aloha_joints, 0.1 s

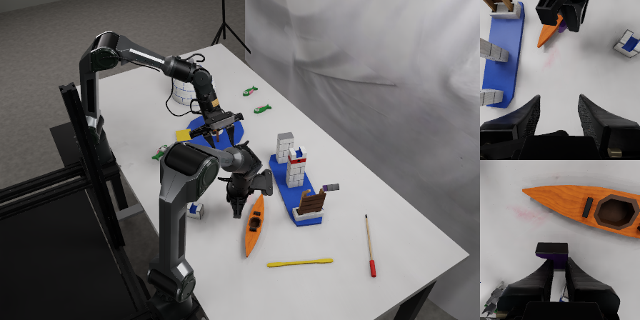R joints 10 105 -56 25 40 40, 279 -94 61, 3 31 -95, -51 -81 -28, 16. L joints -25 106 -72 -27 50 91, 322 52 136, 9 -42 -90, -97 17 -17, 49. Camera -127 -825 1009, 36 63 -69, 86 -50 0
[-0.444, 1.848, -1.265, -0.463, 0.865, 1.581, 0.49, 0.171, 1.828, -0.984, 0.430, 0.704, 0.696, 0.16]

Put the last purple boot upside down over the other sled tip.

[-0.444, 1.848, -1.265, -0.463, 0.865, 1.581, 0.50, 0.115, 1.670, -0.827, 0.484, 0.347, 0.567, 0.01]
